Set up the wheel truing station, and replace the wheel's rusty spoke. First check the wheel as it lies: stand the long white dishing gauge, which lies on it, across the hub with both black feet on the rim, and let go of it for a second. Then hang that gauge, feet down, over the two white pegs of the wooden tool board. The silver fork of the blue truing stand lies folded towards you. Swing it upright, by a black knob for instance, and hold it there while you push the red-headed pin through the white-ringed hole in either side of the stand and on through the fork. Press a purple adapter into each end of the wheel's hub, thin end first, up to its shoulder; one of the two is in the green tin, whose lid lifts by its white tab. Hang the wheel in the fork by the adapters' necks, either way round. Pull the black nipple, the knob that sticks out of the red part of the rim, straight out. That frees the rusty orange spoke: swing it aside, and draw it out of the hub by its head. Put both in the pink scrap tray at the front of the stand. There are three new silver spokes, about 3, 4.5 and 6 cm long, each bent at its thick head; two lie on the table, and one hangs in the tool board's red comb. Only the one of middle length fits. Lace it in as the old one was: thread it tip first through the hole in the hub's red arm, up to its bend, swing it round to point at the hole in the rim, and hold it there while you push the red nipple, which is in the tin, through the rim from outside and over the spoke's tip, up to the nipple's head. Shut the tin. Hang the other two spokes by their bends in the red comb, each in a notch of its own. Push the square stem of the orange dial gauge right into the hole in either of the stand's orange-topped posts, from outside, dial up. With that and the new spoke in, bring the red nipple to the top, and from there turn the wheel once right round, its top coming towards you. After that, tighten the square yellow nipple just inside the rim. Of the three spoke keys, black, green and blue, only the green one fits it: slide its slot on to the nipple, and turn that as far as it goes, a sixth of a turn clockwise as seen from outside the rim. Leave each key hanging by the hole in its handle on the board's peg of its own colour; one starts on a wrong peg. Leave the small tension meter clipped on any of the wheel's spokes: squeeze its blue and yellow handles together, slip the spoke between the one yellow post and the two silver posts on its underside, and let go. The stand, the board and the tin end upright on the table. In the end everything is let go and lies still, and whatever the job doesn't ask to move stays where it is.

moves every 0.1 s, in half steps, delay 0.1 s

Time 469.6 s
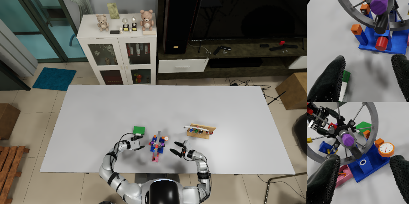C561 R533761314415524548553538576059e574753249 L486768323582546535519537409055e441719273

L481480504496484499500
L480482506498486502500
L480486506498486502500
L482488506498488502500
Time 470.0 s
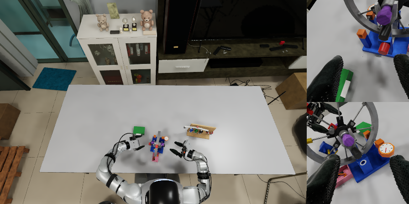C561 R533761314415524548553538576059e574753249 L485763323580545539524535410058e439715271

L480488506498488500500
L480488508498488500500
L480492508500488502500
L482496506500490502500
